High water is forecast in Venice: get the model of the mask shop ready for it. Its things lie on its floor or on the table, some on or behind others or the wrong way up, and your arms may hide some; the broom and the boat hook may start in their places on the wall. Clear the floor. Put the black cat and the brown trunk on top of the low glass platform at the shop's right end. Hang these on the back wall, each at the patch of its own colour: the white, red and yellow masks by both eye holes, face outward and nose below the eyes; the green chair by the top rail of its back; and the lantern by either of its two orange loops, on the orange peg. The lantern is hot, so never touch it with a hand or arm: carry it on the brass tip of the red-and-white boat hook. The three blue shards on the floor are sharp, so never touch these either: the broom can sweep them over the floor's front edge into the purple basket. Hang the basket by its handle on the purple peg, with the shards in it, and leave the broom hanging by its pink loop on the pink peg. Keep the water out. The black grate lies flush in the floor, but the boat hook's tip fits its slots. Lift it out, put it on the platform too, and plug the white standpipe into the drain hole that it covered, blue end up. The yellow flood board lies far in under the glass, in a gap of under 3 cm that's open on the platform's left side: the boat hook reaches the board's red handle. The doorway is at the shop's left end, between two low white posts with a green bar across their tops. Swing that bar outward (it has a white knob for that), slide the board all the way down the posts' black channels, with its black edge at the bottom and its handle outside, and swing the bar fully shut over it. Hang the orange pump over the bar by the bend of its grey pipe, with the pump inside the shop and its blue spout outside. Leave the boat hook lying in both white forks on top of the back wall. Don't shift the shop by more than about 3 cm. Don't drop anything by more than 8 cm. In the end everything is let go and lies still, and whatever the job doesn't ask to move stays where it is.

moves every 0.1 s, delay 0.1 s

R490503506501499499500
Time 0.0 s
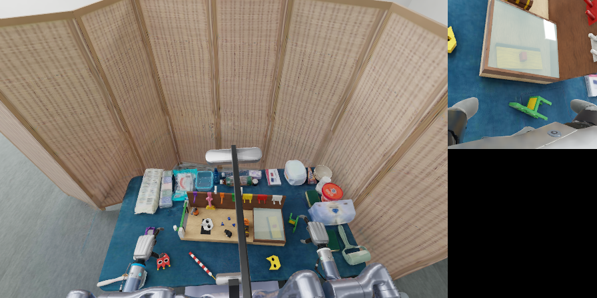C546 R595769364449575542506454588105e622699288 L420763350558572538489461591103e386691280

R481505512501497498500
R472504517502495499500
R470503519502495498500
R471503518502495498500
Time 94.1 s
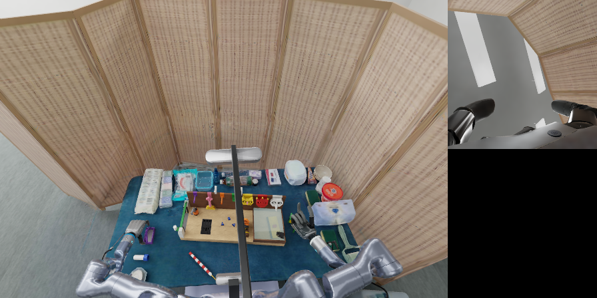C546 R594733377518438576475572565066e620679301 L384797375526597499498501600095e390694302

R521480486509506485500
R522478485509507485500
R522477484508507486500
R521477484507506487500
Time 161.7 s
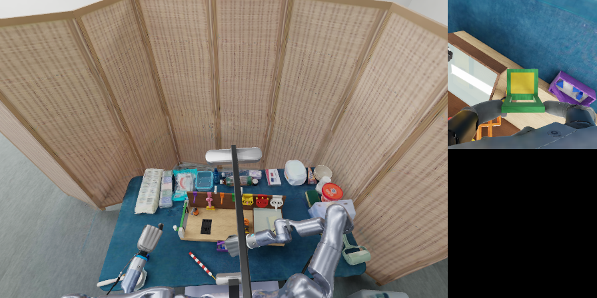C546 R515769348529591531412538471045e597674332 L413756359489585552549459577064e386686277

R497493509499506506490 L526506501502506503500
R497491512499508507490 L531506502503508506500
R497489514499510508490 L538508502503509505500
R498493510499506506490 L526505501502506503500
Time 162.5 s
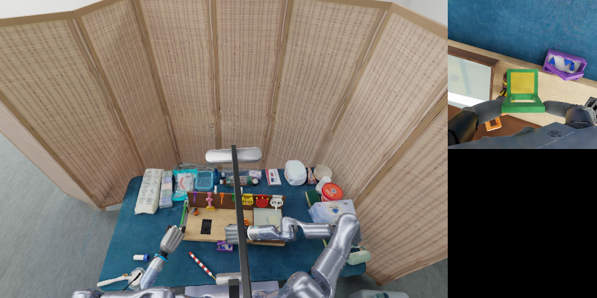C546 R512762356517596521402520490045e605681326 L437761362488578561570463561064e386698282

R501493510498506504490 L526503498502506503500
R500491512498507505490 L532504498503508505500
R501489515498508506490 L539504497502510505500
R501492510499505504490 L526502498502506503500
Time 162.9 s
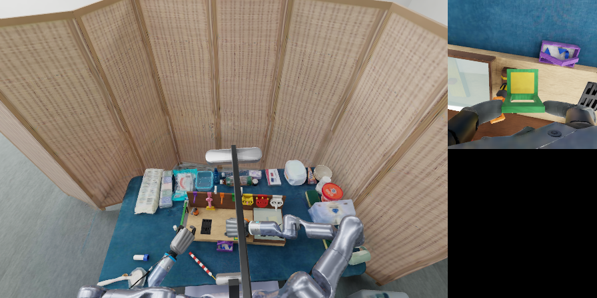C546 R512758361512598517401513499045e607682324 L448762362488575565579467552064e387702285

R501494508499504503490 L526502496502506502500
R501493509498504503490 L532503496502508504500
R501492510498504503490 L538503494502510505500
R501495507499503502490 L526502496502507503500
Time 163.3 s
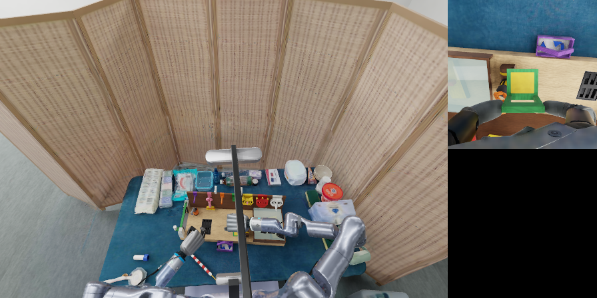C546 R512755364508599514400508504045e607680324 L460764361490572568586471543064e389707289

R501499503 L526501496502506503496
L531501494503508505500
L538501492502510504500
L525501495501506502500
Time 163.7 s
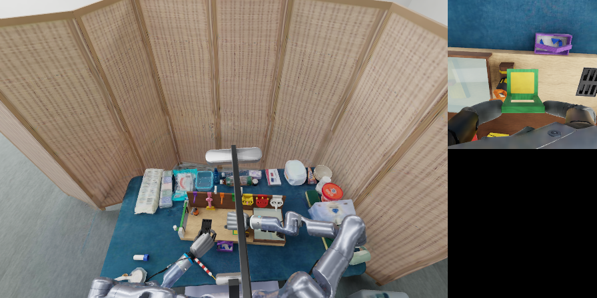C546 R512755365507599513400507506045e607679324 L471764360493570571591475533064e391710292

L525501494501506502500
L531501493503508504500
L537500490503510504500
L525500493501507502500
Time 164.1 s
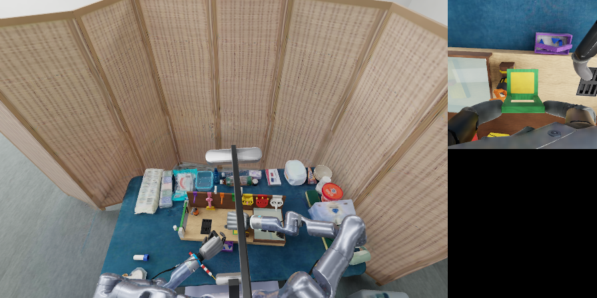C546 R512755365507599513400507506045e607679324 L484765357497566575596481521064e394714297

L525500493501507502500
L531500492503508504500
L536499489503510504500
L525499492501507502500
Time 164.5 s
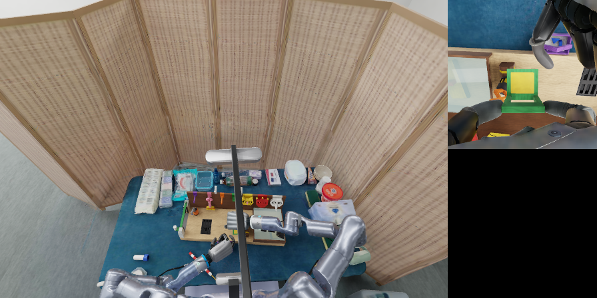C546 R512755365507599513400507506045e607679324 L494765355501564577598485511064e397718300

L520499495501506502500
L520500496502506502500
L520500496502506502500
L515501498502504502500
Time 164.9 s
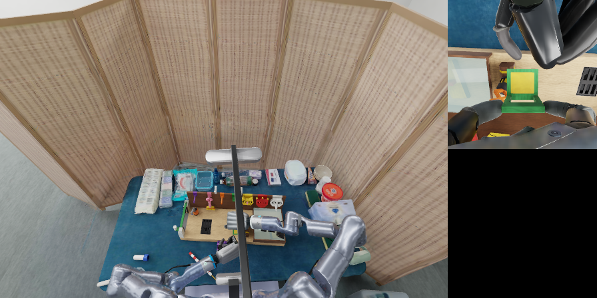C546 R512755365507599513400507506045e607679324 L505765352507562578599489500064e401720305

L512500498501503502500
L509501501
L508500503500502500500
L507500504
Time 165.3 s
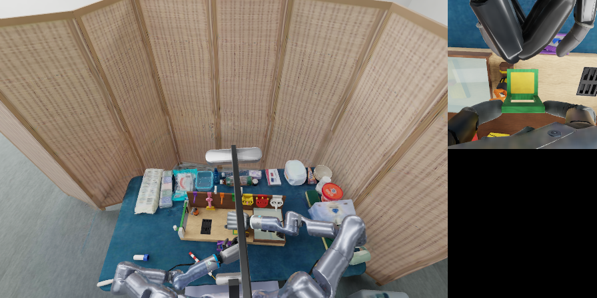C546 R512755365507599513400507506045e607679324 L509766352508562578600492496064e403721307

L506500504
L506501504
L505501504501501500500
L503501503
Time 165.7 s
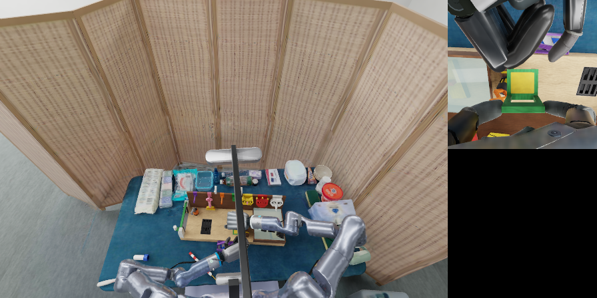C546 R512755365507599513400507506045e607679324 L511766354509561579600492495064e404722309

L501500501
hold
hold
L501500507
L502501513
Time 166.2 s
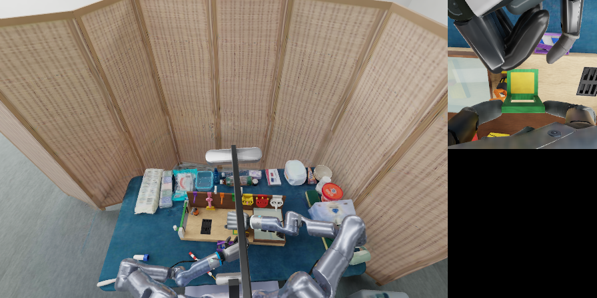C546 R512755365507599513400507506045e607679324 L512766355510561579599492494064e405722310

L501500513
L500500510
L501501509
L500501509
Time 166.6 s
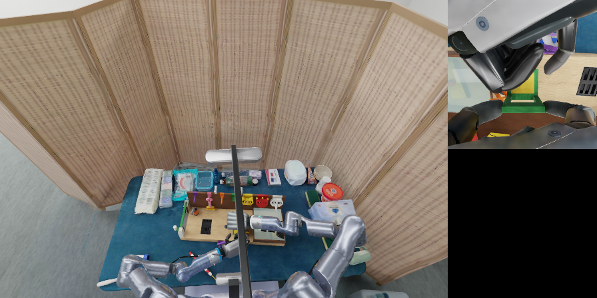C546 R512755365507599513400507506045e607679324 L512766358510561579599492494064e406721313

L500501507
L500501507
L500500507
L500500508
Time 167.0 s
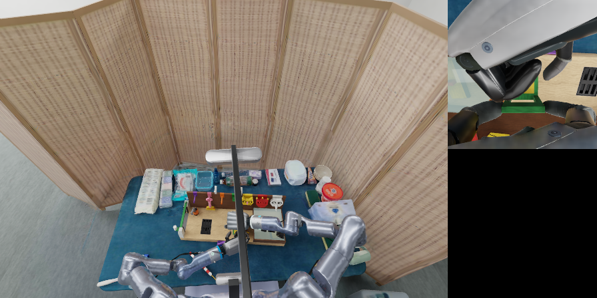C546 R512755365507599513400507506045e607679324 L513767361510561579599492494064e407720315

L500500506
L500500503
hold
hold
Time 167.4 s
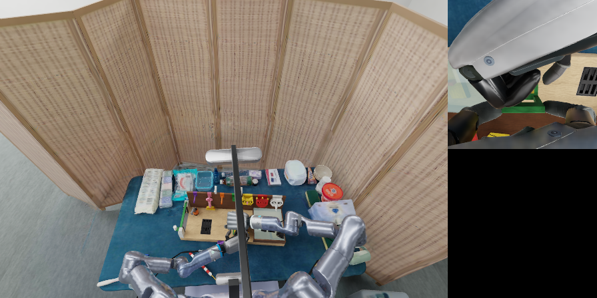C546 R512755365507599513400507506045e607679324 L513767363510561579599492494064e408719316

hold
L500500501500499501460
L500499501500500501460
L501499498499500499460
L500499499500500500460
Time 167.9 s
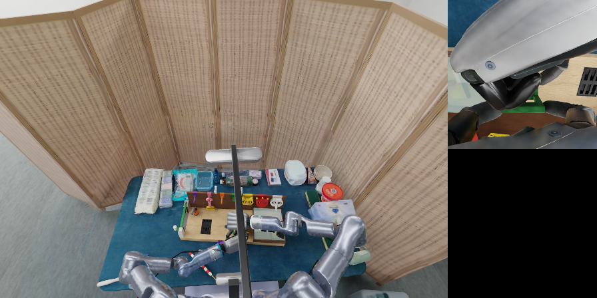C546 R512755365508599513400507506045e607679324 L512767364509561579600493494044e408720316

L501499499500500500460
hold
hold
hold
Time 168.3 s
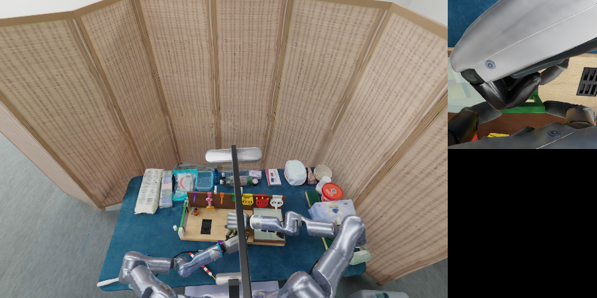C546 R512755365507599513400507506045e607679324 L512767363509561579600493495044e408720315

hold
R500500500500500500516
R500500500500500500516
R500500500500500500512
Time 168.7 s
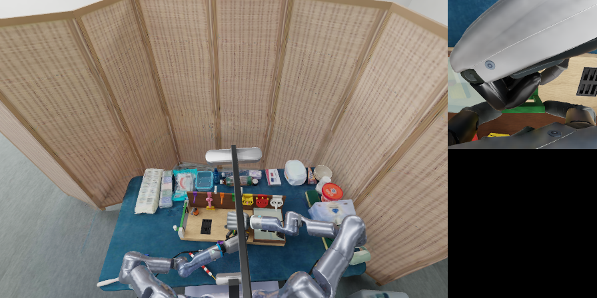C546 R512755365507599513400507506046e607679324 L512767363509561579600493495044e408720315

R500500500500500500505
hold
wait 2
R500498510
R501497521
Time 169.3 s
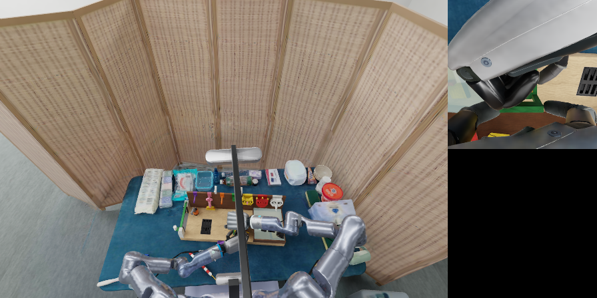C546 R512755366508599513400507506049e605677324 L513767363509561579600493494044e408720315

R503495525500500501500
R504495524501499502500
R506497517497502506500
R507496513495505511500
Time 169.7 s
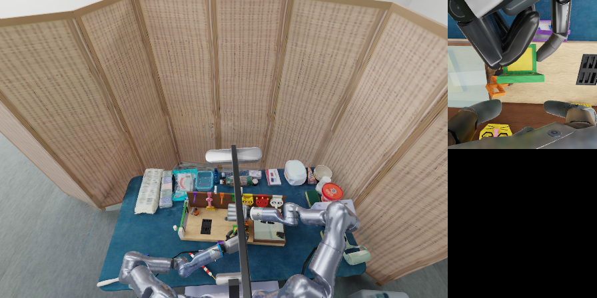C546 R513753375503600509400503508049e595664329 L513767363509561579600493494044e408720315

R511496508493506514500
R514497504492507515500
R517496501492507515500 L492498508
R517495499491507515500 L484496516501500501490
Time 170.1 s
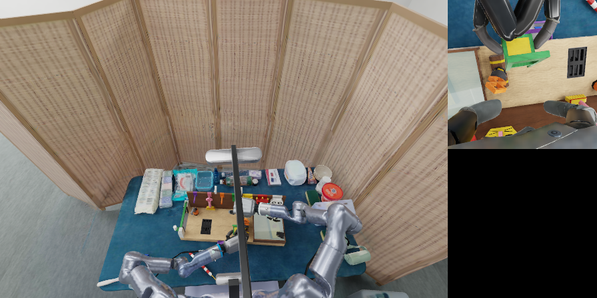C546 R517751378484599499403484519049e598667328 L513766363509561578600492494044e407719316

R517495499492506513500 L477495527503499503490
R515496497493505512500 L477494529502499504490
R513497497495504510500 L480493527502499503490
R514497496494505510500 L486495530497500503490
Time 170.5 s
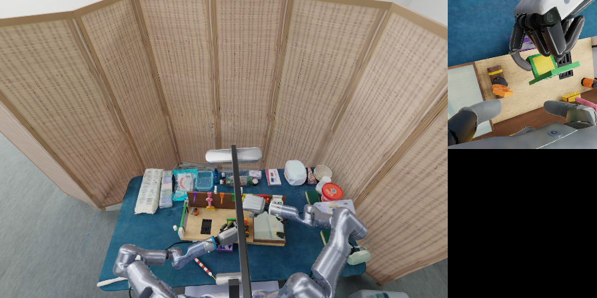C546 R524749378466593490409470529049e603671326 L504764372507561579600495495044e406709320

R515495495493505512500 L491497535492501505490
R513496497494504510500 L493495532494501505490
R515496496494505511500 L502501527492501505490
R519494494492507514500 L510508525487502504490
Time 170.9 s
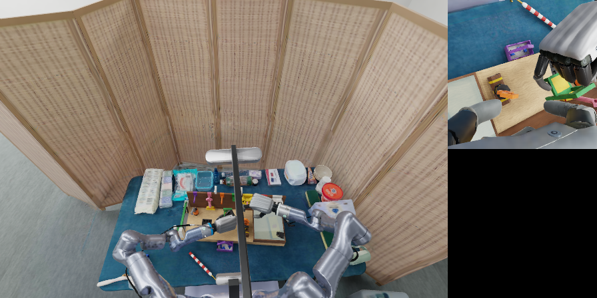C546 R529747377451586484417460539049e606676323 L502764383506571570600498494044e410695328

R523494493491508515500 L514508523488502504490
R522493493491507515500 L515510520490502504490
R522493493491507515505 L514509516494502503490
R522493494491508515505 L512508515498501502490
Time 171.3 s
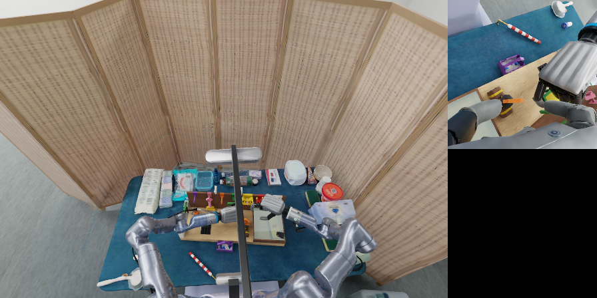C546 R538744374432570479431450553049e611681319 L507768391505584554600500492044e423688336

R523493493491508515506 L506505509
R523493493491508515505 L501501503
R523493493491508515505
R523493493491508515505
